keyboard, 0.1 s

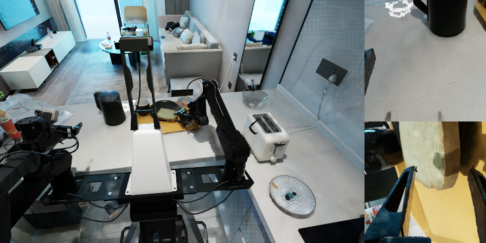R -32 730 880, -68 45 58, 35 89 -29, 43. L -461 495 560, -5 24 97, 99 11 2, 101. Camera 777, 0 65 76, 100 -1 0

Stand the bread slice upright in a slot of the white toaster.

R> a3 f1 w3 x1
